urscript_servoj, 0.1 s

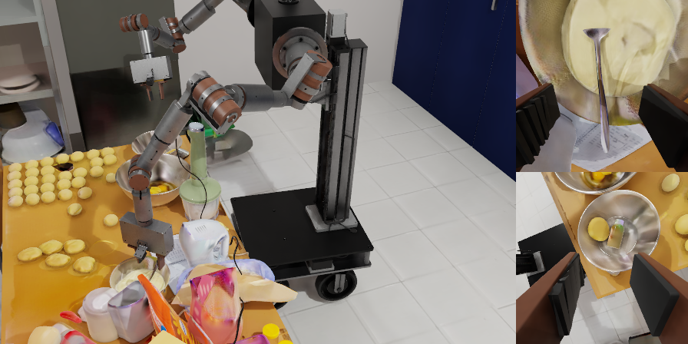R joints -45 68 66 -97 65 109 -15, 544 -150 249, -6 42 -91, 93 -29 -20, 36. L joints -31 43 89 -86 -139 35 -59, 627 612 110, 0 0 -100, 80 -60 0, 61. Torso joints 542. Base. Head 18 54. Camera 589 1908 1282, -17 -81 -56, -98 21 0
servoj([-0.7879, 1.1836, 1.1467, -1.6968, 1.1346, 1.9105, -0.2538]) # right
rq_move(127) # right
servoj([-0.5385, 0.7482, 1.5504, -1.4989, -2.4316, 0.6041, -1.0311]) # left
rq_move(39) # left
set_torso([0.542])
set_base([0.000, 0.000, 0.0000])
set_head([0.3140, 0.9438])

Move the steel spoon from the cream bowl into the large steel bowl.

rq_move(128) # right
servoj([-0.5379, 0.7536, 1.5507, -1.4986, -2.4404, 0.5924, -1.0509]) # left
rq_move(69) # left
set_base([0.000, 0.000, 0.0003])
